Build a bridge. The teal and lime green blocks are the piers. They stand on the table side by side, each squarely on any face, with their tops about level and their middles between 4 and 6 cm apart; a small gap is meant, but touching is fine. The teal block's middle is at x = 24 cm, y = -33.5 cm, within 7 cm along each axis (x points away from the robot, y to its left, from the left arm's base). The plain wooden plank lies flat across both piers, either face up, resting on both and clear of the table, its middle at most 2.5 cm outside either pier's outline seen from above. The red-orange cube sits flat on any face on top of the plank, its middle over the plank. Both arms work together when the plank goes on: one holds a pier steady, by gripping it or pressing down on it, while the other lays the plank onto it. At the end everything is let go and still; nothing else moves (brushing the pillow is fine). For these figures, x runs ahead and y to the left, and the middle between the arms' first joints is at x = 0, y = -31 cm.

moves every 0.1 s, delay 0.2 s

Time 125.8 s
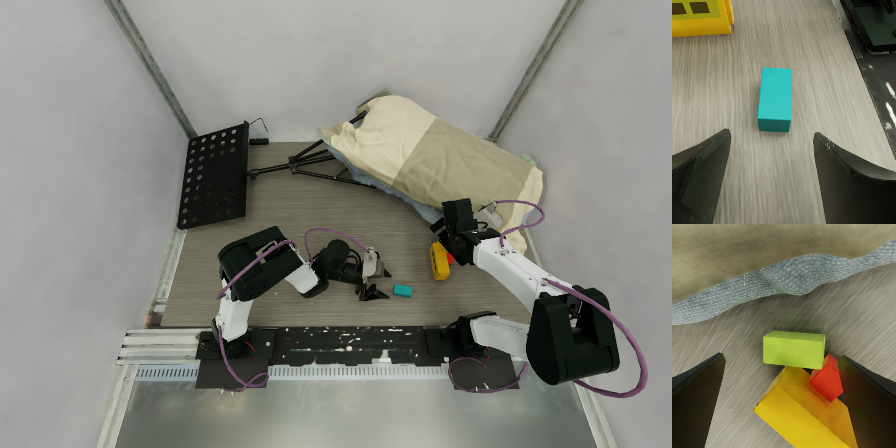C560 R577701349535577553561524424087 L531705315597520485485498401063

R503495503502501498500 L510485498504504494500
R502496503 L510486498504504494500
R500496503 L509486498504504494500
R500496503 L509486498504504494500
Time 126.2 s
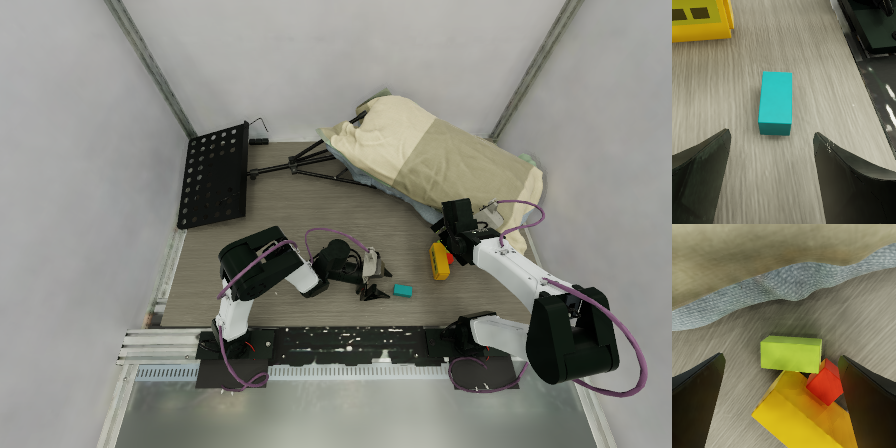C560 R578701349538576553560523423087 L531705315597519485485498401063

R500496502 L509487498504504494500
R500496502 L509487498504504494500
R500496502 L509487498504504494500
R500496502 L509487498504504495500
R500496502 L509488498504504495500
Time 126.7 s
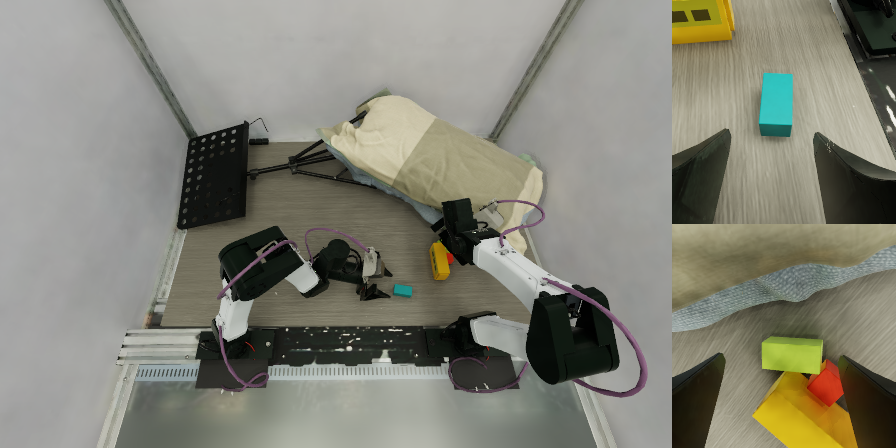C560 R578701349538576553560524423087 L531705315597519485485499401063

R500497502 L508489498503503495500
R500497502 L506491497503503496500
R500497502 L505492497502503497500
R500497502 L505493497502503497500
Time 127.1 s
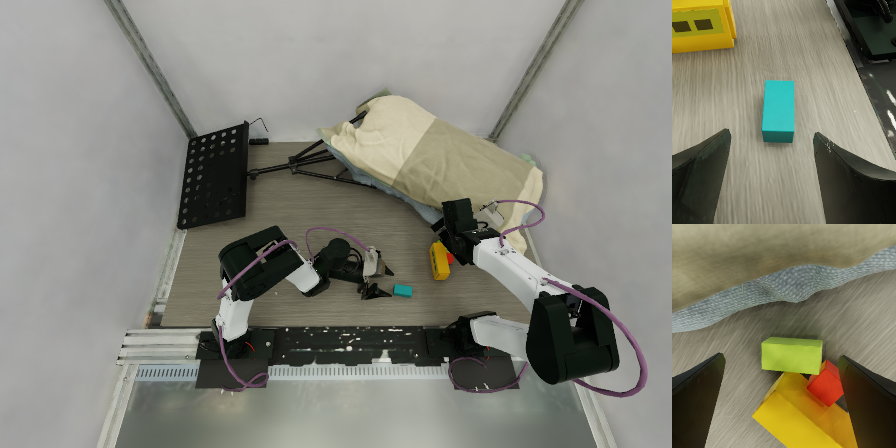C560 R578701349538576553560523423087 L532703316597517484484500401063

R500497502 L505494497502503497500
R500497502 L505494497502503497500
R500497502 L505493497502502497500
R500497502 L505493497502502497500
R500498501 L505494497502502497500
L505494498502502497500
L504494498502502497500
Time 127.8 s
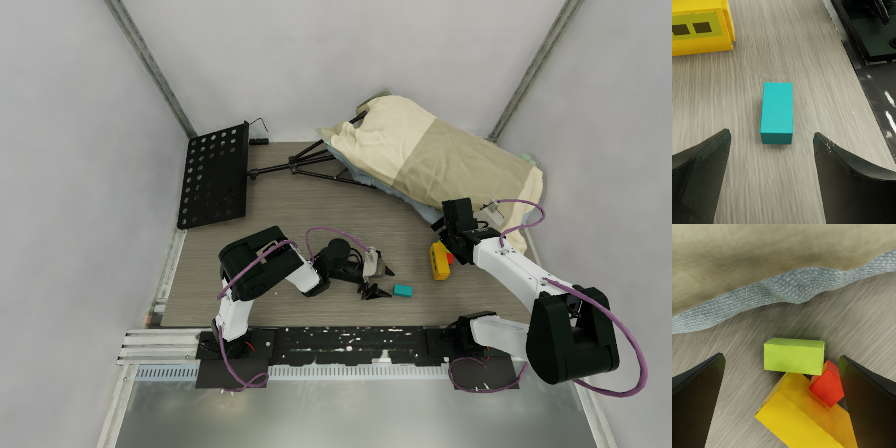C560 R578700350538576553560524424087 L532703315597517484483501401063

L504494498502502497500
L504495498502502498500
R499508501496499499500 L511501497500503499500
R498517502491498498500 L519506496499503500500
R498524502488498497500 L521513495498504501500
R499529499486499497500 L518518494497503502500
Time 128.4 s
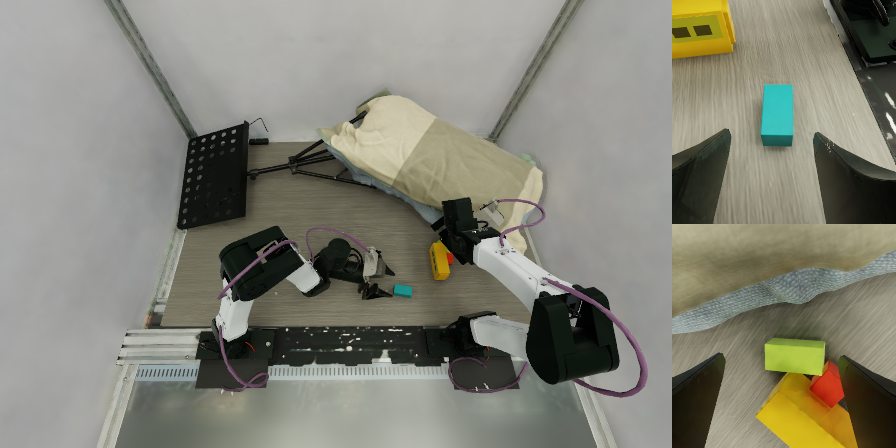C560 R578700350538576553560523423087 L534703315597516483483501402063

R500525496489499497500 L511517495497502502500
R500519496491499498500 L508513497498501502500
R499512497494499499460 L507505498499501500460
R499508498496499499460 L507498499500501499460
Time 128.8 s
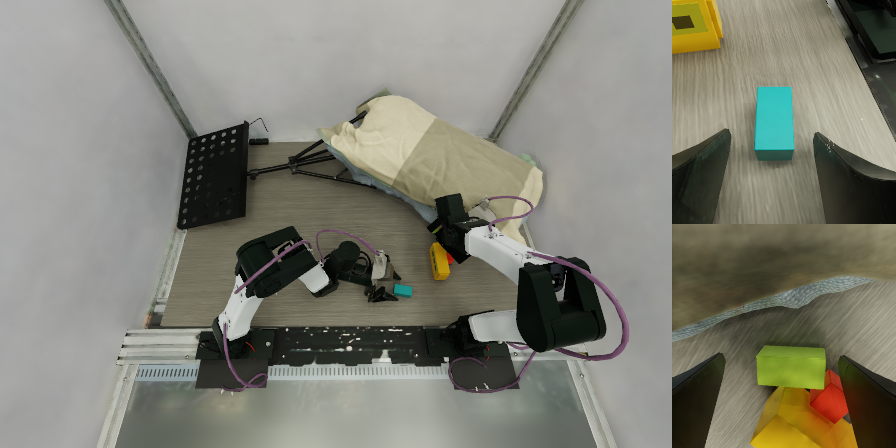C560 R578708350540581544561513421087 L537710314596519480480498402063

R499506497497499499460 L505498499499501499460
R499506496497499499460 L505498499499501499473
R500506496497499499460 L505498499499501499474
R500506496497499499460 L504498499499501499474
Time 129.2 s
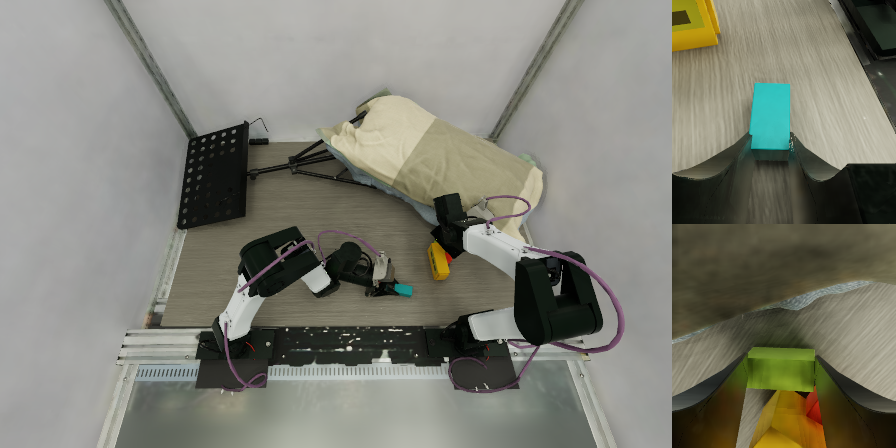C560 R578708351540581543561512421051 L538710314596519480480499402026

R500506496497499499490 L504498498
R500496495499499500490 L499486498501501497490
R500487493501499500490 L494474498502501495490
R500464491507497501490 L474468515504498494490
R499442489512496502490 L455463533506494493490
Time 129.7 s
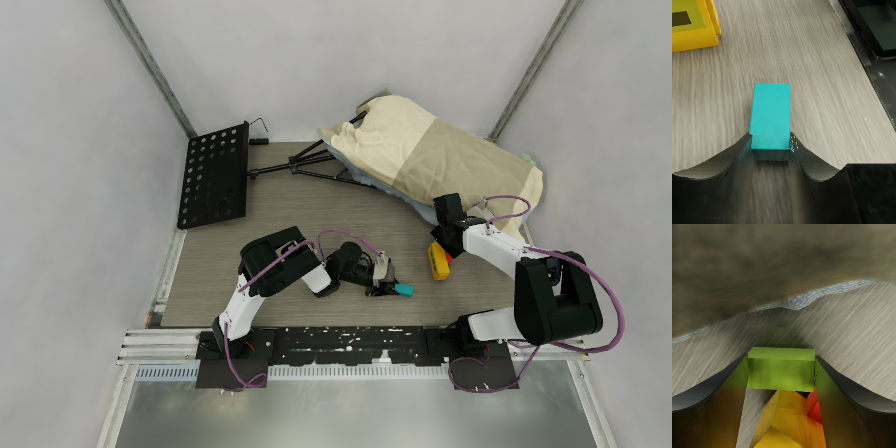C560 R578707351540581544561512421051 L538710314596519480480499402026

R494428484509488502490 L438469552506489494490
R490427478503481500490 L431480562506486496490
R478430485496469497490 L437494550504487498490
R468435491492459494490 L445503537502490500490
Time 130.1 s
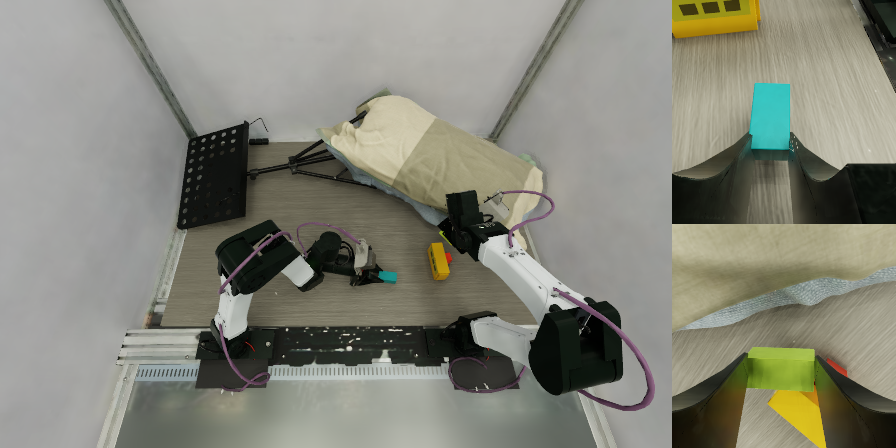C560 R578684351535571560565528429051 L521704328598517493493501400026

R461460494488452491490 L470509518500496501490
R459485493486448489490 L490512504499501501490
R459515489484446487490 L503514495498504501490
R459527488485444487490 L505516494497505501490
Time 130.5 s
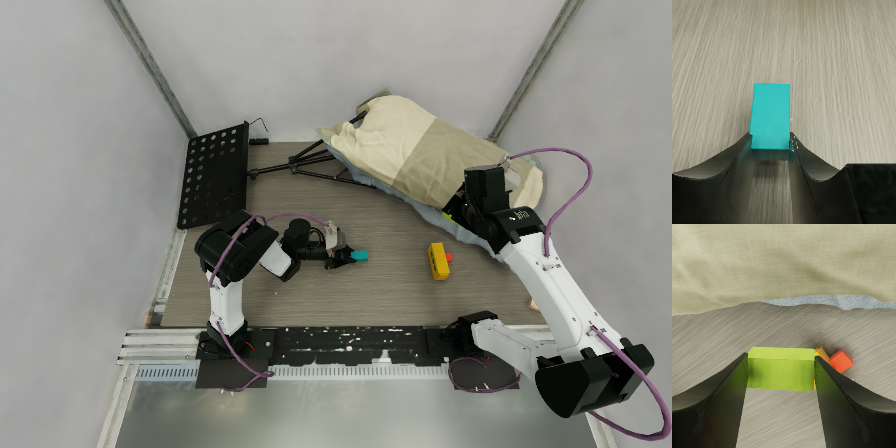C560 R569662352517569571588523458051 L507707339598520505506499400026

R459529490490443488490 L506508496499504500490
R458530491494442489490 L505504497499503500490
R458535491497441490490 L503504496
R457539490499441491490 L502504496
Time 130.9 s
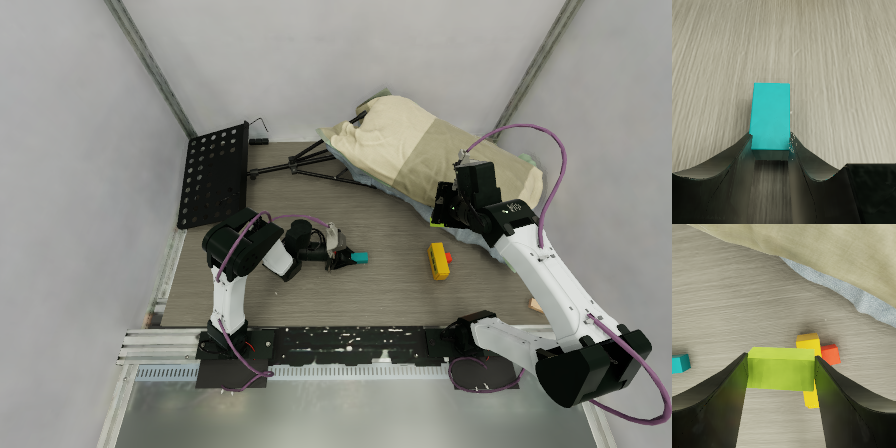C560 R560668350493576565600506503051 L508710339598520503504498400025

R458538490502441493490 L503504496
R457535489504441495490 L503504496
R457532488507441497490 L502504496
R456530486509441498490 L502505496
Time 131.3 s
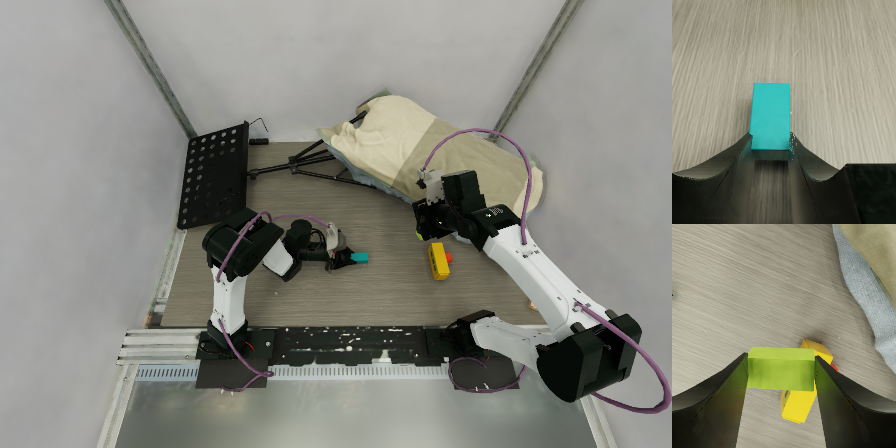C560 R551678348471579554585496552051 L508710339598520503504498400025

R456528482511441501490 L502504496
R456526480512441502490 L502504496
R458524480508448504490 L503504496
R459523480505454505490 L502504496
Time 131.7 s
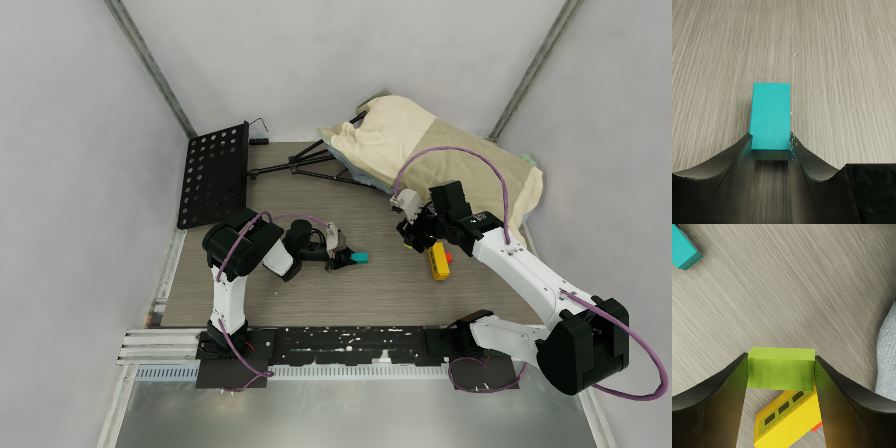C560 R541686344451577540548486587051 L508710339598520503504498400025

R462530483496465504490 L502504496
R467537484489475502490 L502504496
R474535486487483501490 L502504496
R478524489489488502490 L502504496
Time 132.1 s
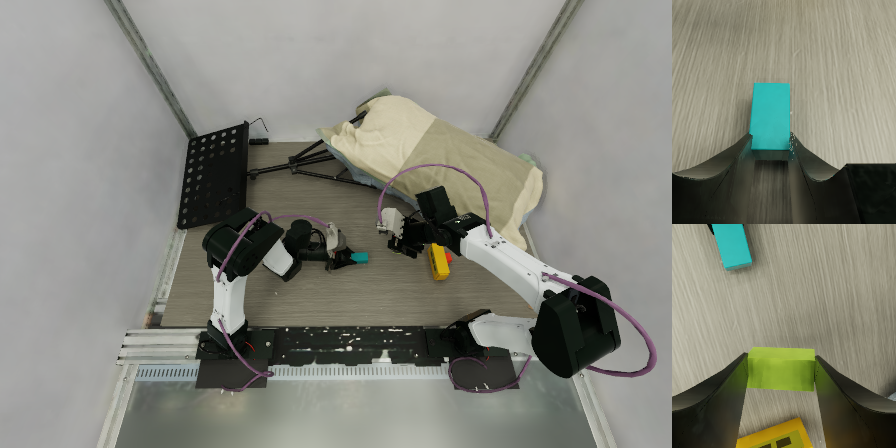C560 R532695342442579521515485598051 L508710339598520503504498400025

R482507494494492505490 L502504496
R484498496497494506490 L502504496
R487497494497495506490 L501504496
R489498492496496506490 L499504496
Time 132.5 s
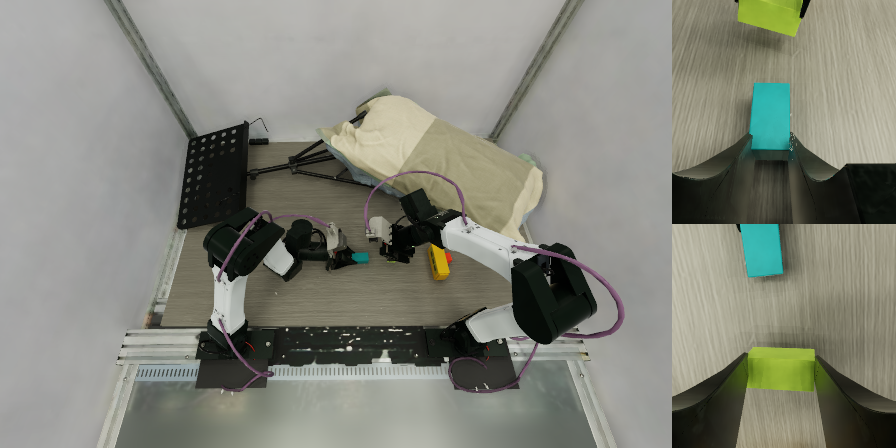C560 R529702341444582511508492599051 L508710339598520502502498400025

R490499492496496506490 L499504497
R490499492496496506490 L498504497
R490499492496496506490 L498504497
R490499492496496506490 L498504497
R490499492496496506490 L498504497
R491499492496497505490 L498504497
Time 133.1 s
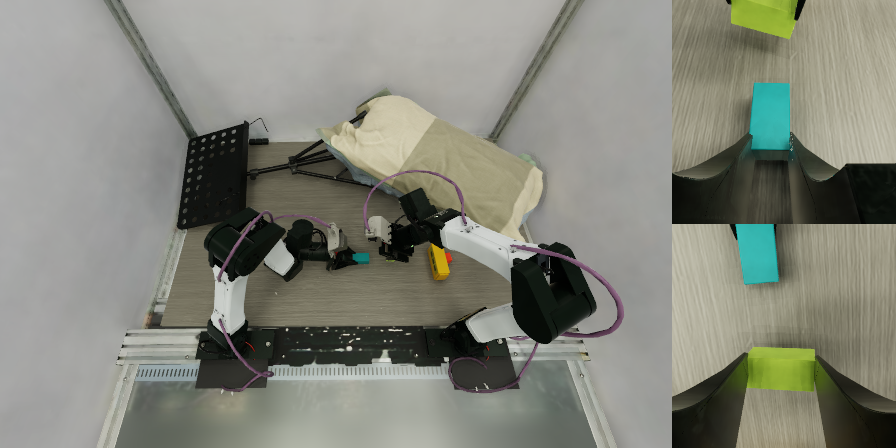C560 R528701341443581511507491599051 L509710338598520502502499400025

R493500493496497504490 L498504497
R495499495497498503490 L499504497
R497499496 L499504497
R498499497 L499504497
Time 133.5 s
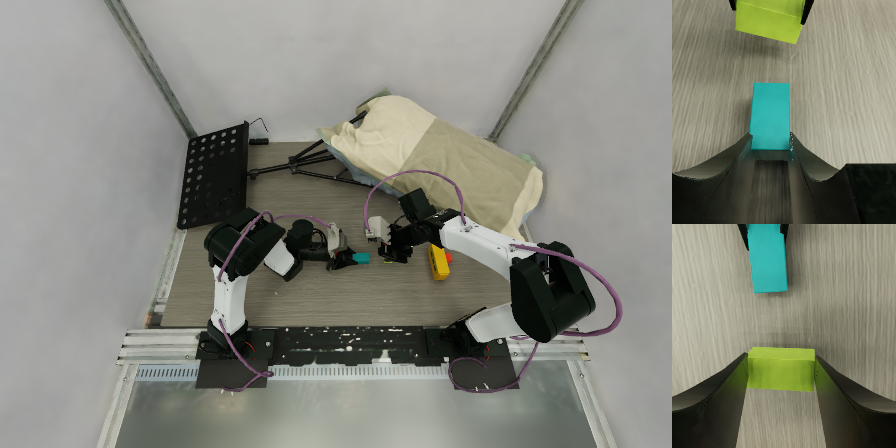C560 R527701340440580508505494600051 L509710338598520502502499400025

R498499498 L499504497
R498499498 L499504497
R499499498 L498504497
R499499498 L499504497
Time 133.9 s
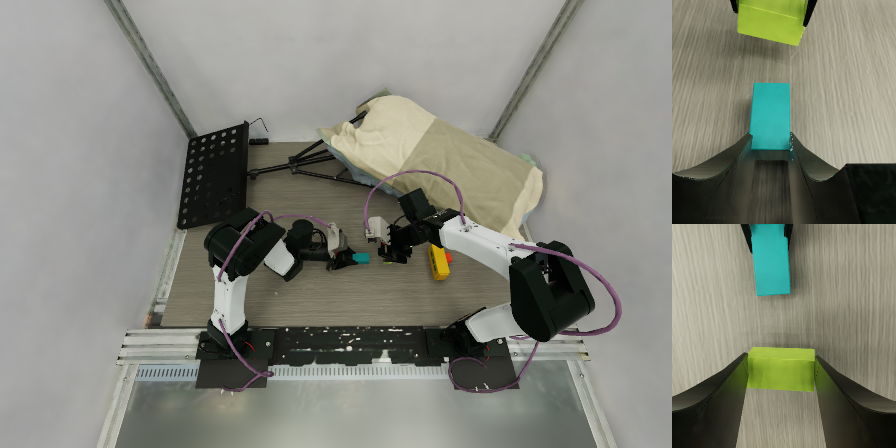C560 R526701339439579507505494600051 L509710338598519502502499400025

R499499498 L499504498
R499499498 L499504498
R499499498 L499504498
R499500498 L499504498
L499504498
R500501498 L499504498
L499503498
L499503498
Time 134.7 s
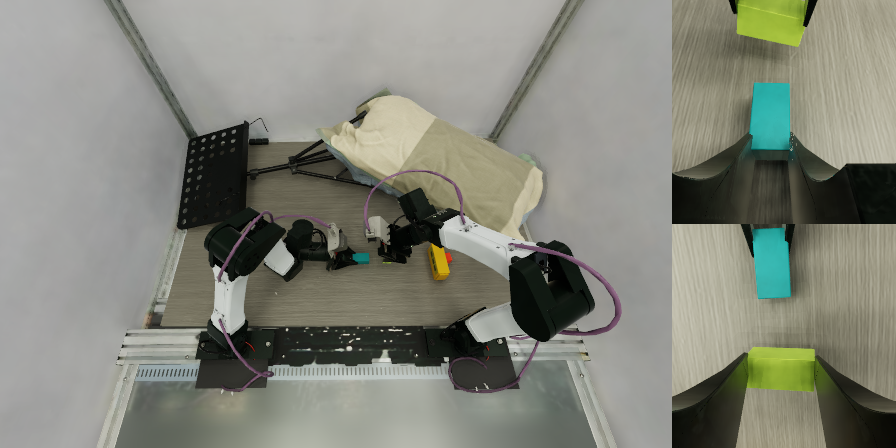C560 R526701339439579507504495600051 L509710338598519502502499400025

R490502498499497499490 L499503498
R478503499499493499490 L498503498
R478510498496493498490 L499503498
R484518498494495496490 L499503498
R496519498494498496490 L499503498
R500517498495500496490 L498503498
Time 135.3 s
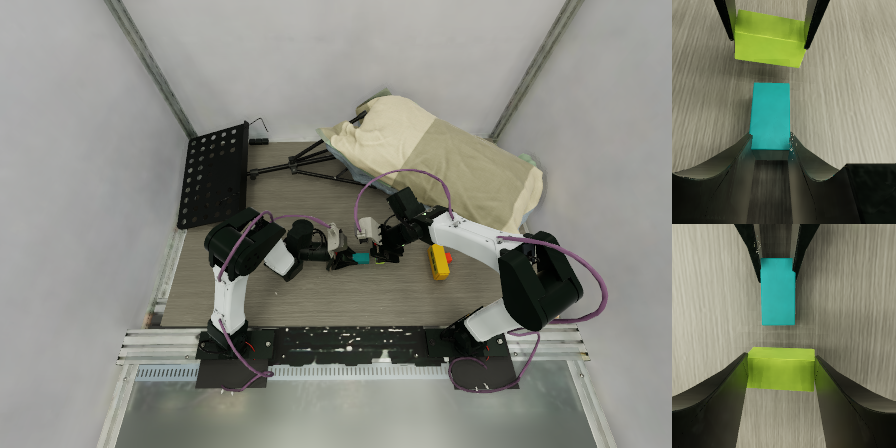C560 R520703339440580500497498600051 L509710338598519502502499400025

R500509498497500498522 L498503498
R500503499499500499522 L499503498
R500501499500500499521 L499503498
L498503498
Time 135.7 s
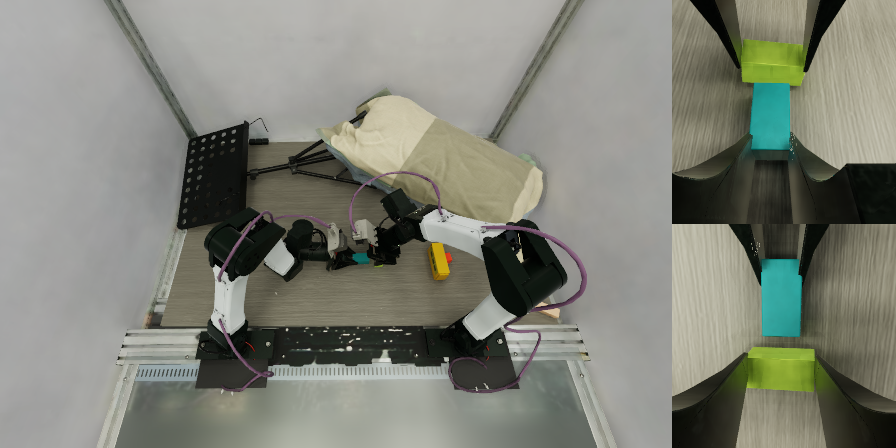C560 R520707339442581497497502600069 L509710338598519502502499400025

L499503498
L499503498
L499503498
R503490497501501500500 L498503498
R507479495 L499503498
R516455496504508500500 L499503498
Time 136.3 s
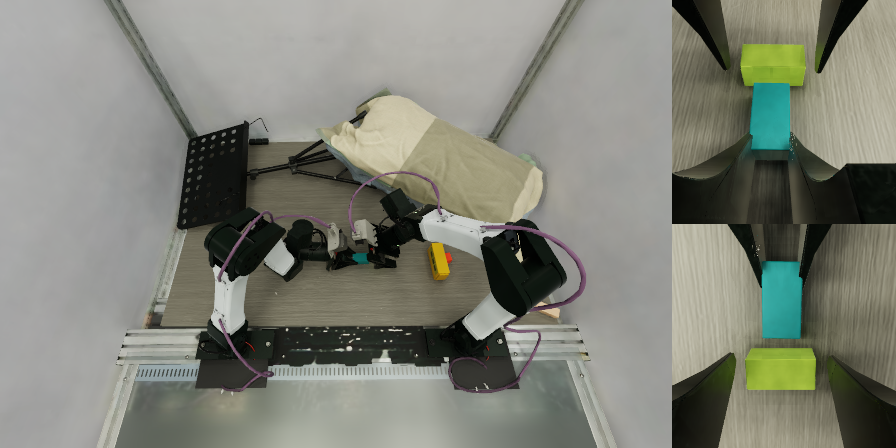C560 R519707339442581496497502600071 L509710338598519502502499400025

R525433498507514501500 L499503498
R540421512508529499516 L498503498
R554422524505541497516 L499503498
R567445529499551494511 L498503498
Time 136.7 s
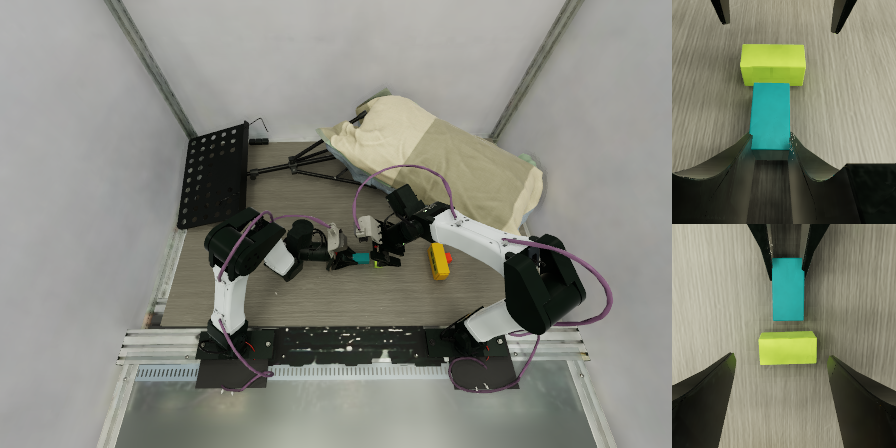C560 R523691339439579507504494600075 L509710338598519502502499400025

R573467527494556493500 L498503498
R577486518491558494500 L499503498
R578491514491559495500 L499503498
R578491510494560497500 L499503498
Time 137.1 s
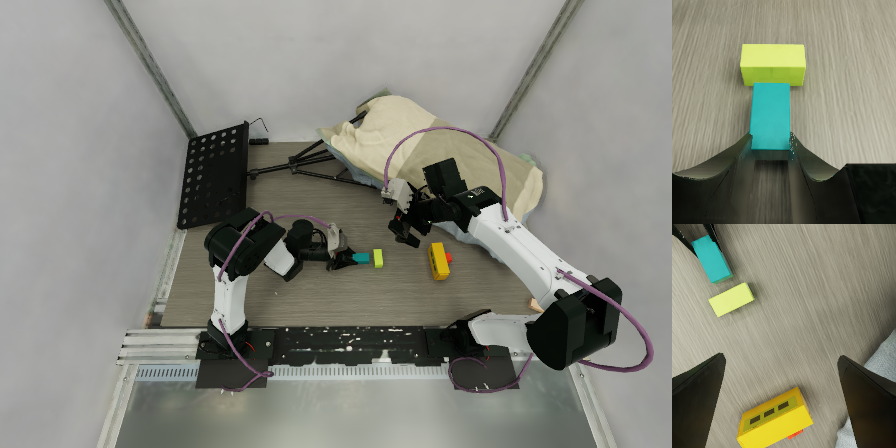C560 R541675349452580535550493586086 L509710338598519502502499400025

R577489508497560498500 L498503498
R576490503500560499500 L498503498
R576492499501561499500 L499503498
R575494493502561499500 L499503498
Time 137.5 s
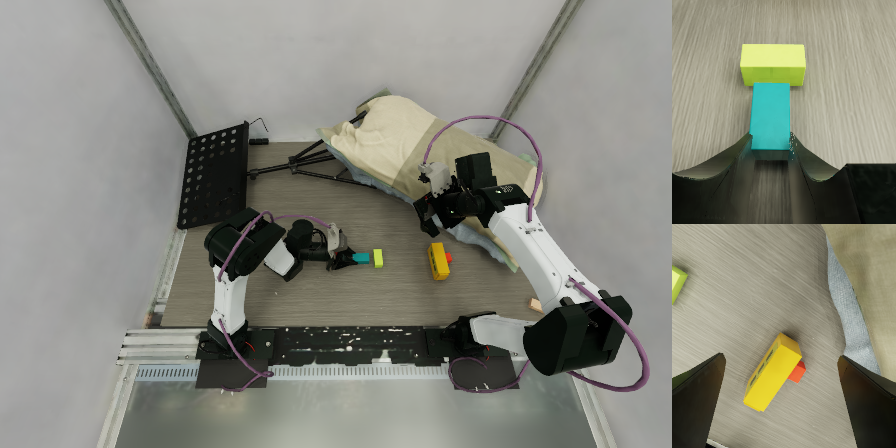C560 R563673352477584550588496547086 L509710338598519502502499400025

R575498488503561500500 L498503498
R574501483504561500500 L498503498
R573503478505561500500 L498503498
R571502475507561499500 L499503498
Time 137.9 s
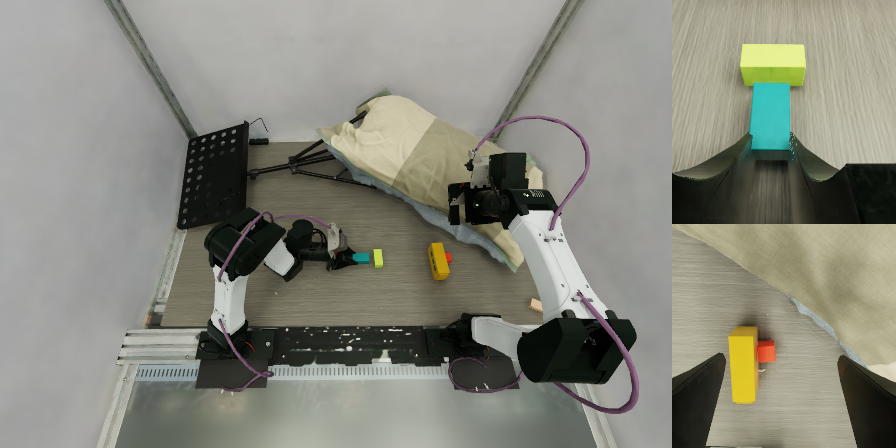C560 R584671351507582557600497493086 L509710338598519502502499400025

R571501473509561498500 L499503498
R570500470512561496500 L498503498
R569499468514560495500 L498503498
R567499464516560493500 L499503498
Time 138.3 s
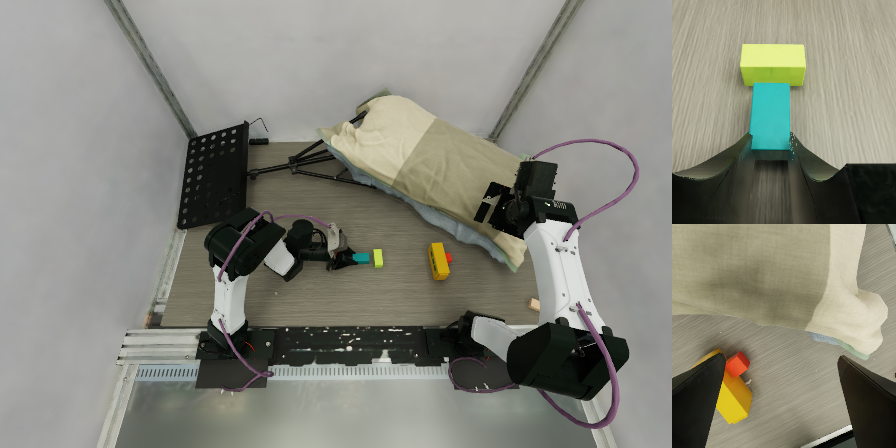C560 R603672343535580548581500441086 L509710338598519502502499400025

R567499461517560492500 L499503498
R565500457519560490500 L498503498
R564501454520560488500 L498503498
R563504453524559484500 L499503498
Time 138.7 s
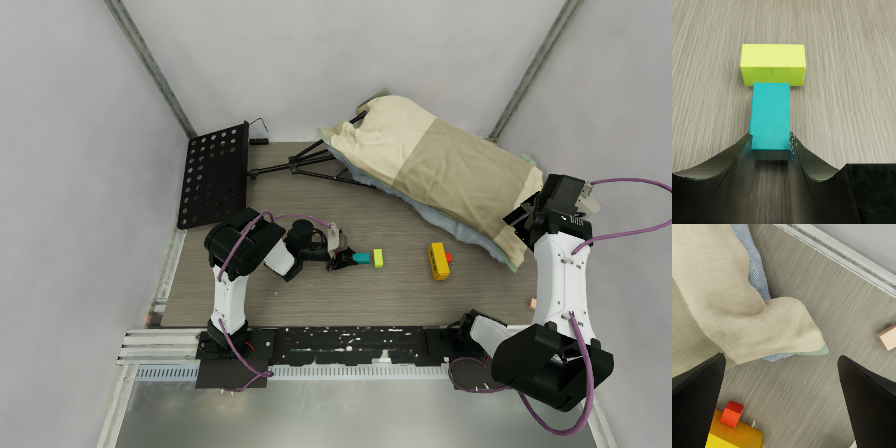C560 R620672333560574532539508408086 L509710338598519502502499400025

R563505453526558481500 L499503498
R550528445520553482500 L499503498
R538547438513549485500 L498503498
R520556443502536493500 L498503498
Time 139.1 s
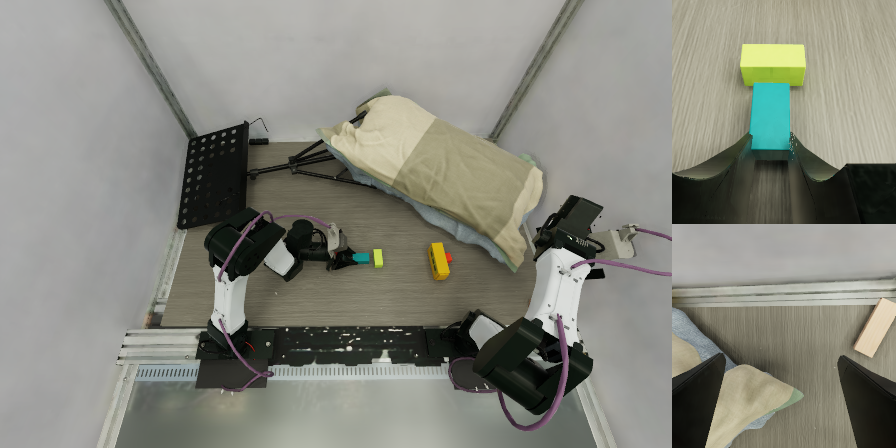C560 R635678320577564508489525404086 L509710338598519502502499400025

R509552453495526498500 L499503498
R506533472493516500500 L499503498
R505524481492511500500 L499503498
R505512484494508498500 L499503498
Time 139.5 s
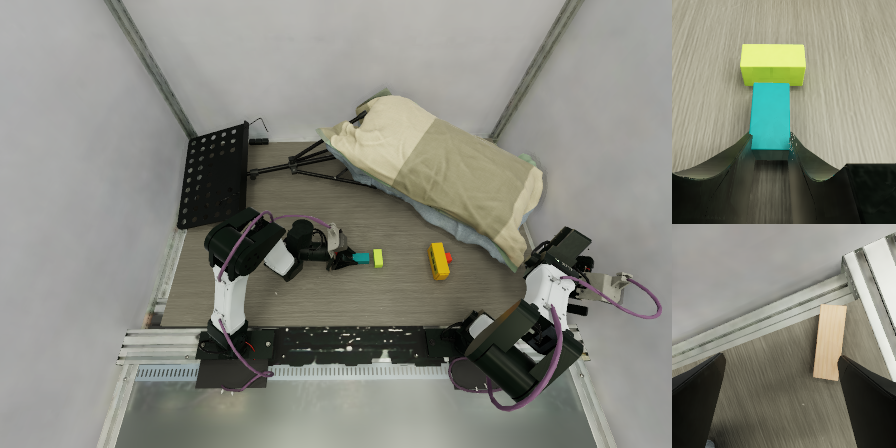C560 R637697307574566487464522409086 L509710338598519502502499400025

R505505485495507496500 L498503498
R505501485496507495500 L498503498
R504501484496507495500 L498503498
R503501484496507496500 L498503498
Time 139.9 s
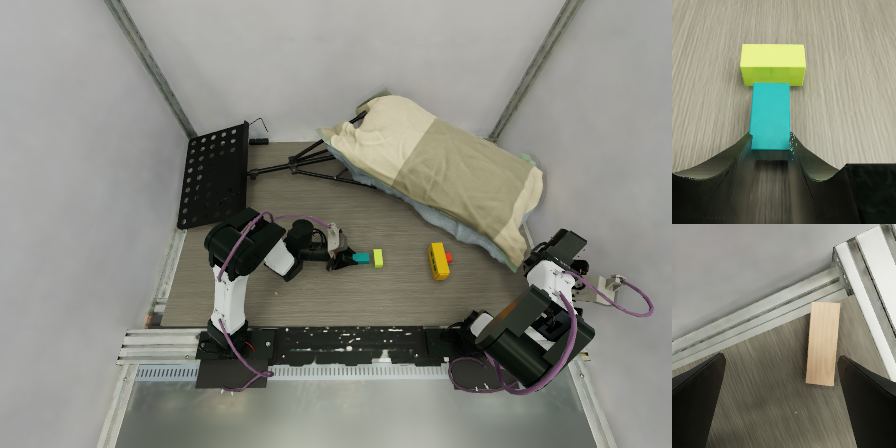C560 R638700307573567485463520409086 L509710338598519502502499400025

R503502484496507496500 L499503498
R503502484496507496500 L499503498
R503502484496507496500 L499503498
R503502483496507496500 L498503498
R502502483495506496500 L498503498
R502502483495506496500 L499503498
R502502483495506496500 L499503498
R503502484496507496500 L499503498
R503501484496507496500 L498503498
R503501485496506496500 L498503498
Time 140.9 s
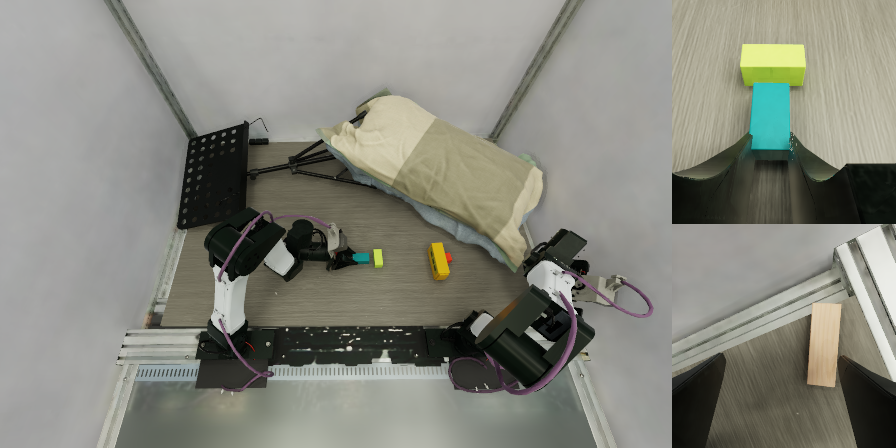C560 R638700307573566484462520409086 L509710338598519502502499400025

R503500487496505497500 L499503498
R503500488497505497500 L499503498
R502500488497505497500 L499503498
R502500489497505497500 L498503498
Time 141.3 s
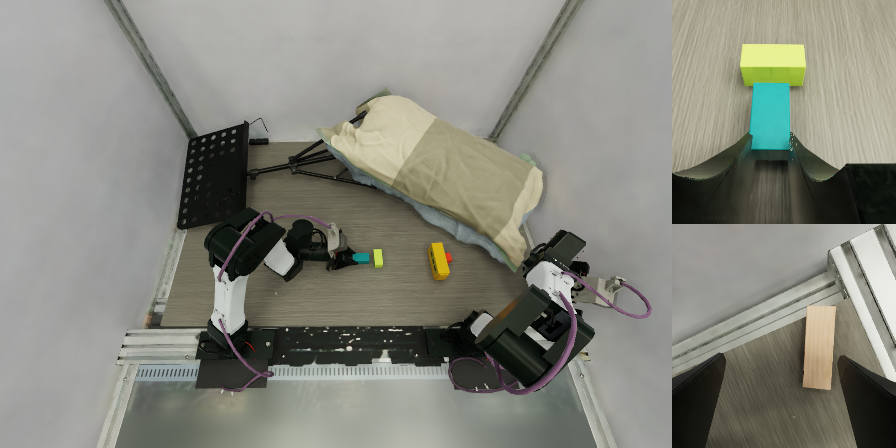C560 R638700306573566483461520410086 L509710338598519502502499400025

R502500489497505497500 L498503498
R502500489497504497500 L499503498
R502500489497504497500 L499503498
R502500489497504497500 L499503498
R502500489497504497500 L498503498
R502500489497504497500 L498503498
R501507488495503501471 L499503498
R500513488494503505471 L499503498
R499521485492503508479 L498503498
R497526484490503510500 L498503498
R496522486491502508500 L499503498
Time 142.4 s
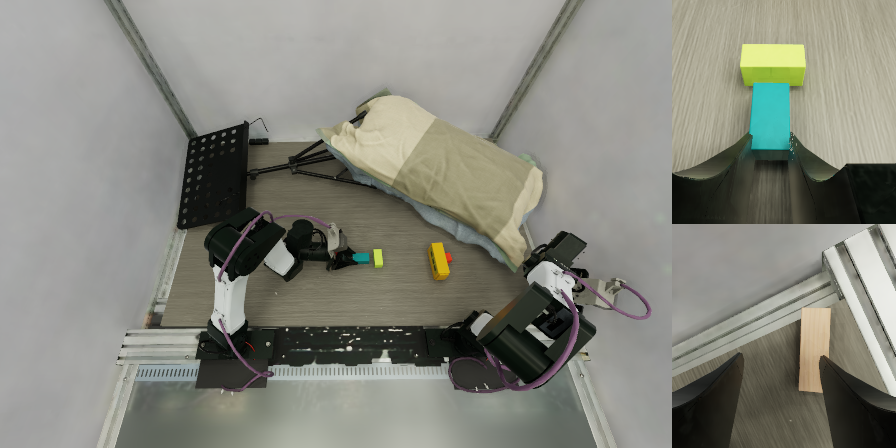C560 R638703304570568479459515410058 L509710338598519502502499400025

R496518489492501507500 L499503498
R498512491494501504500 L499503498
R498509492495501503500 L499503498
R500505493496501502460 L498503498
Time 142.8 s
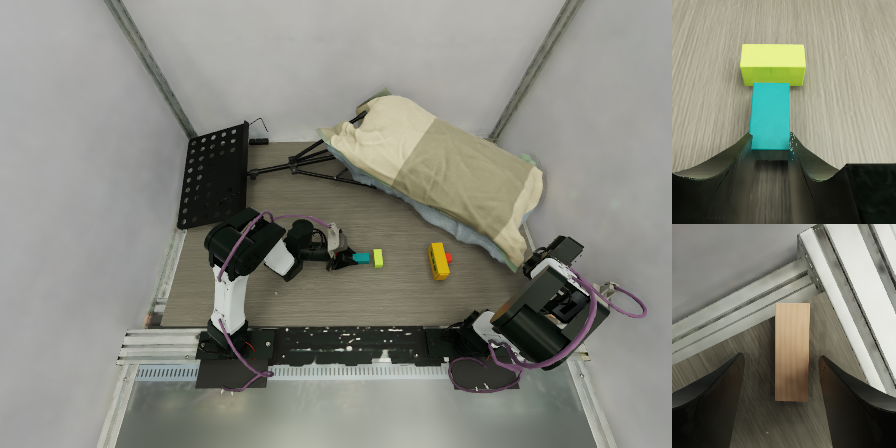C560 R636710301564573474457505410058 L509710338598519502502499400025

R501502494497501501460 L498503498
R501501494497501500460 L499503498
R501500495497501500476 L498503498
R501500495497501500477 L498503498
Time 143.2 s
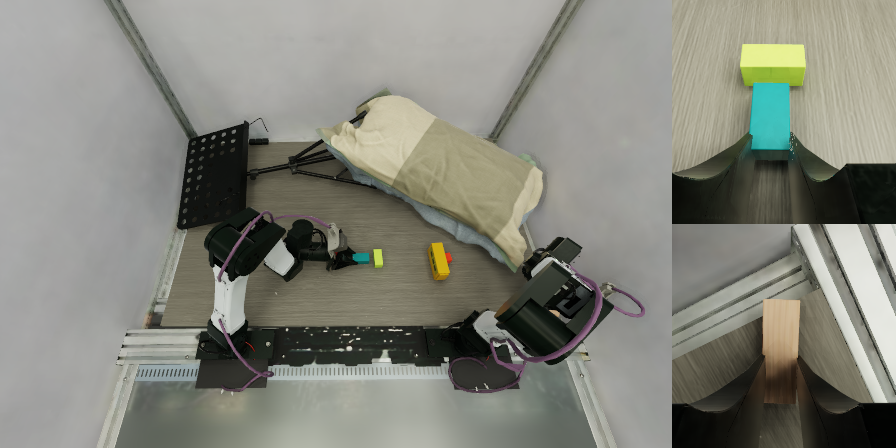C560 R636711301562573473457503410024 L509710338598519502502499400025

R501500495497501500477 L499503498
R502490496499501498490 L498503498
R503481497501501496490 L498503498
R506458501505499491490 L498503498
R509436506510497486490 L499503498
R502421517510487489490 L499503498
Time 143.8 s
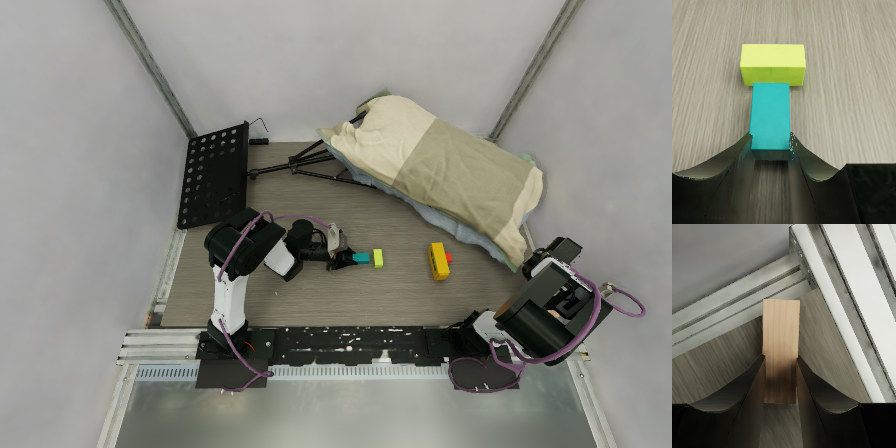C560 R636708301563573474457504410024 L509710338598519502502499400025

R492419524507477494490 L499503498
R479432537499465501490 L498503498
R470444547493456505490 L499503498
R462464550488450507490 L498503498
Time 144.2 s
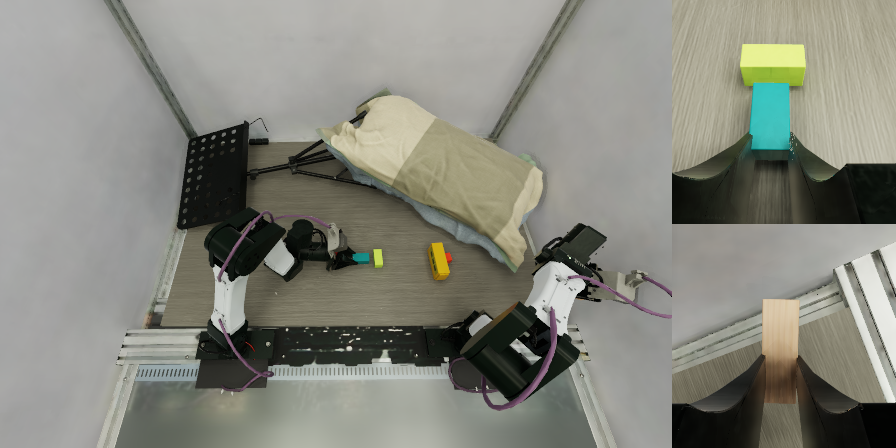C560 R638682309576565495474524406024 L509710338598519502502499400025

R458476548486448507490 L498503498
R453487543486447506490 L499503498
R451490541486447505490 L499503498
R448489539488446502490 L498503498
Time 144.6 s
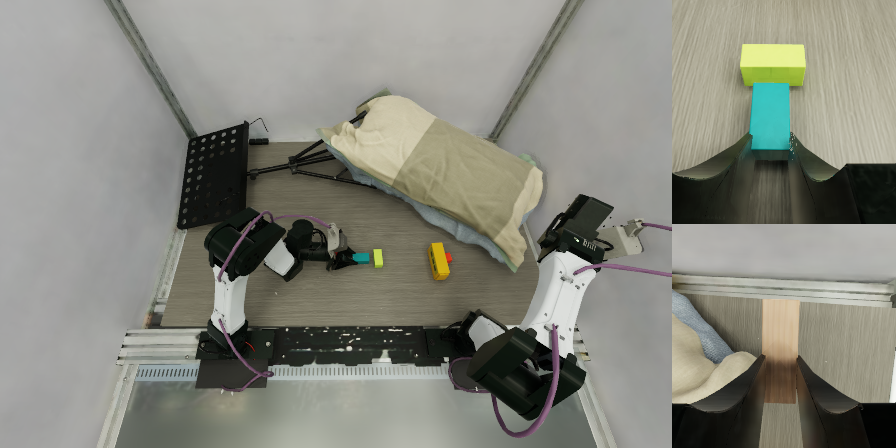C560 R627671325567569525521515403024 L509710338598519502502499400025

R447487537490446500490 L498503498
R445487534492445499490 L499503498
R444487531493445498490 L499503498
R443487528495445497490 L498503498
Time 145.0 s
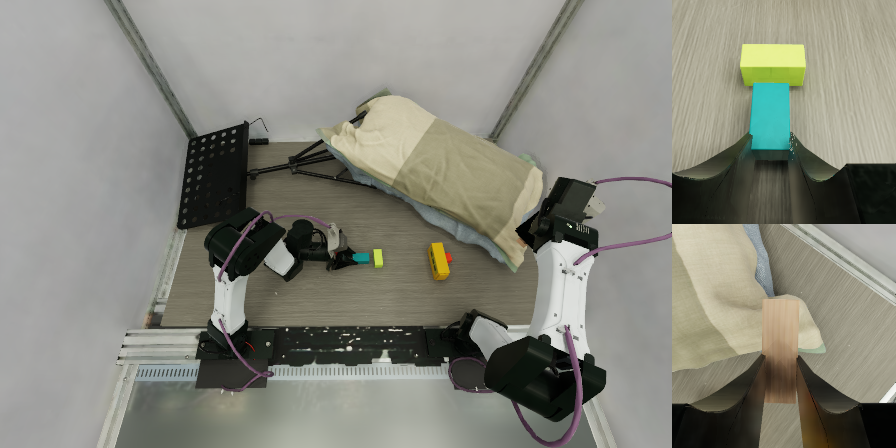C560 R611668337545575548568506427024 L509710338598519502502499400025

R441487525497445496490 L499503498
R439487521500445495490 L499503498
R438486519502445495490 L499503498
R436485516504444495490 L498503498
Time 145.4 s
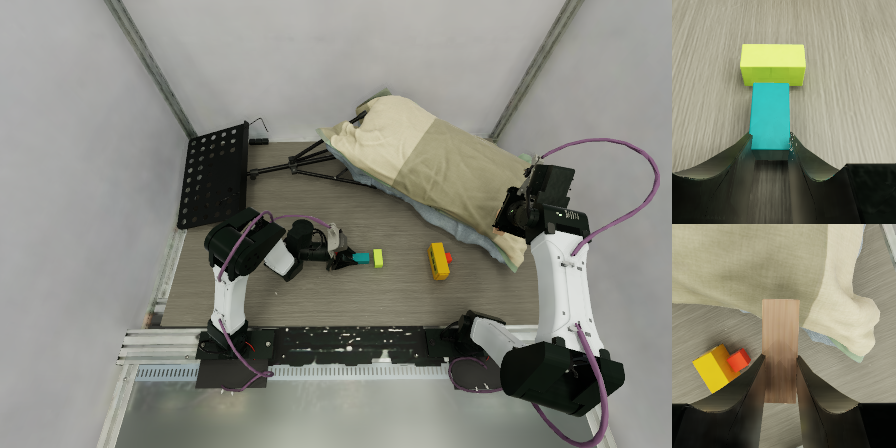C560 R594666345517577561596502471024 L509710338598519502502499400025

R435485515506444495490 L499503498
R434486511509444495490 L499503498
R433487508511444496490 L499503498
R432488505514445497490 L498503498
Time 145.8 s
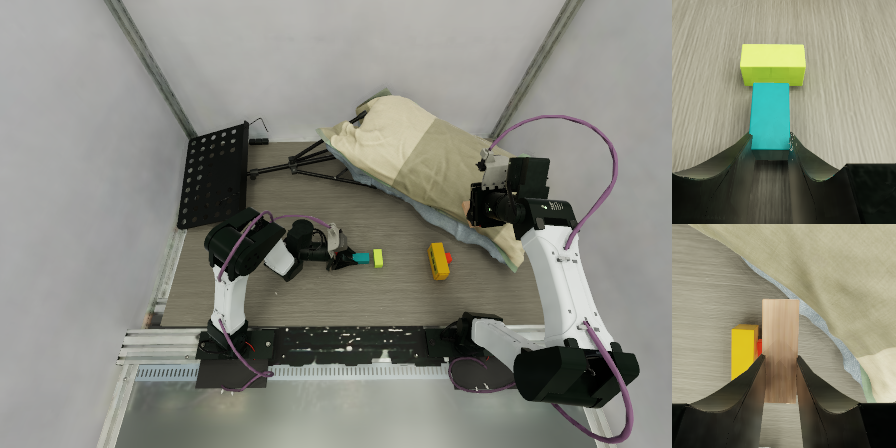C560 R575664350486576563597497524024 L509710338598519502502499400025

R430489505516445498490 L498503498
R427491506521445499490 L499503498
R425494507525445501490 L499503498
R429516501524449503490 L498503498
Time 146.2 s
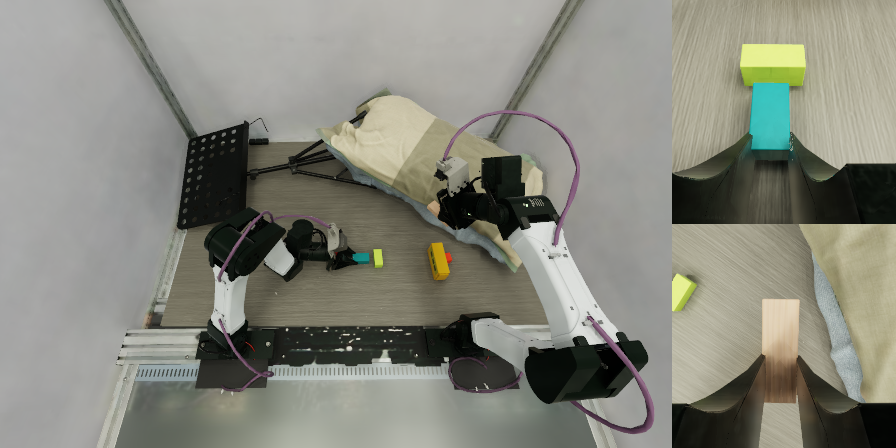C560 R555663350457572555571490570024 L509710338598519502502499400025

R433537494522453504490 L498503498
R445560480511460503490 L498503498
R453570471503465502490 L499503498
R462558478497474501490 L499503498
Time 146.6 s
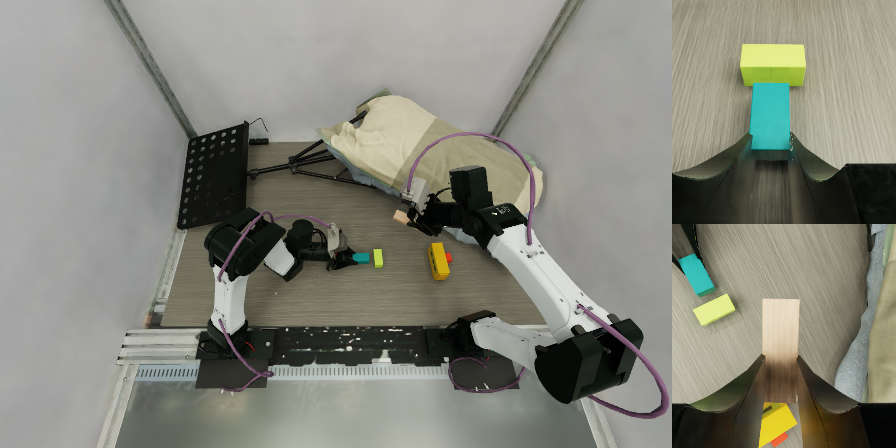C560 R536675346434565538533479592024 L509710338598519502502499400025

R468547485493481500490 L499503498
R474528495494488501490 L498503498
R479518498495491501490 L499503498
R485505500498494503490 L498503498
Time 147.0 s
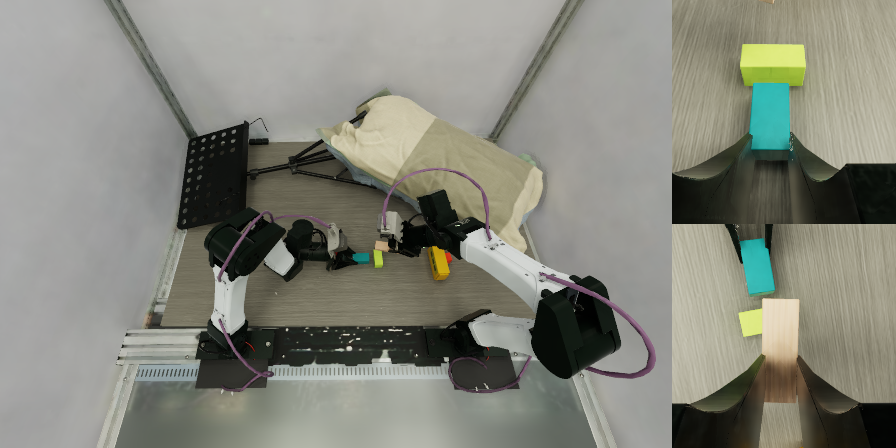C560 R527696339432572515511490599024 L509710338598519502502499400025

R488496501501495504490 L499503498
R490490503503496505490 L499503498
R490488503503496506490 L498503498
R490488503503497505490 L499503498
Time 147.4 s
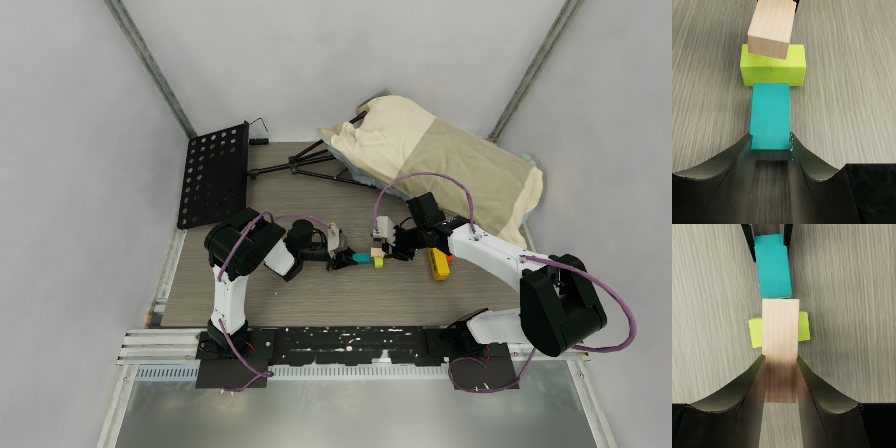C560 R527699338433573512509493599024 L509710338598519502502499400025

R490488503503497505490 L498503498
R490489503503497505490 L498503498
R491489503503497505490 L498503498
R491489503502497505490 L499503498
R491489502502497505490 L499503498
R491489502502497505490 L498503498
R491490502502497505490 L498503498
R491490502502497505490 L499503498
R491490501502497505490 L499503498
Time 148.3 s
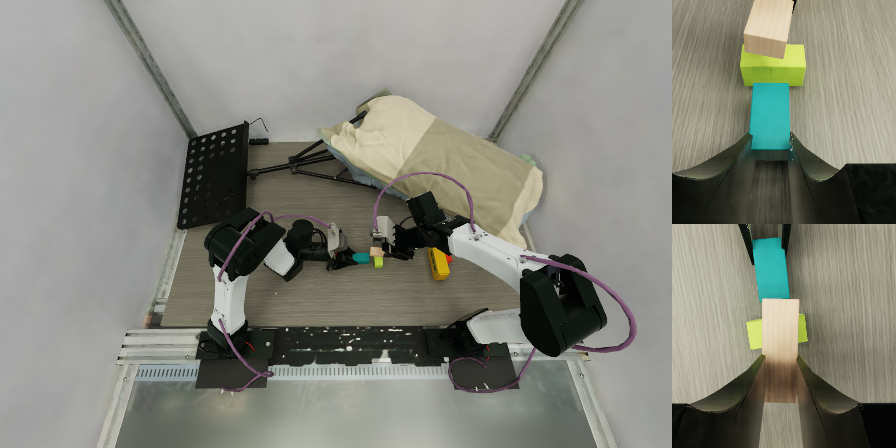C560 R526698339433573512509492599024 L509710338598519501502499400025

R491490501502497505490 L499503498
R491490502502497505490 L498503498
R491490502502497505490 L499503498
R491490502502497505490 L498503498
R491490502502497505490 L498503498
R491490502502497505490 L499503498
R492491502502497504490 L499503498
R494493501502498503490 L498503498
R497496500 L498503498
R499498499 L499503498
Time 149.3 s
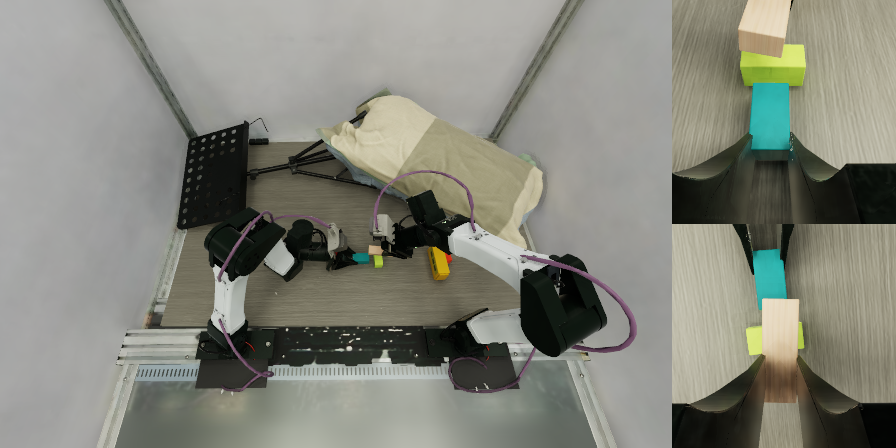C560 R524696339430570512507491599024 L509710338598519501502499400025

L498503498
L498503498
R490504498498497499490 L499503498
R480509498496493498490 L498503498
R480517498494493496490 L498503498
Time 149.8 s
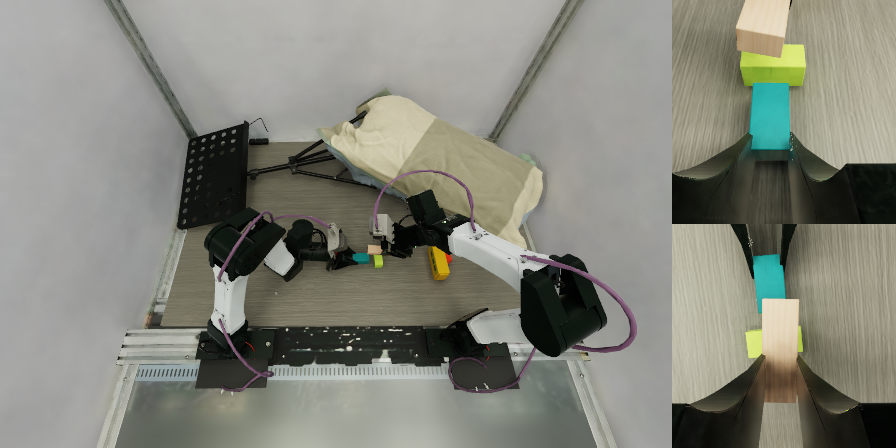C560 R524696339429570511507491599024 L509710338598519501502499400025

R487525498491496495490 L499503498
R497524498492499495490 L498503498
R501519499494500496490 L498503498
R501511499497500498523 L498503498
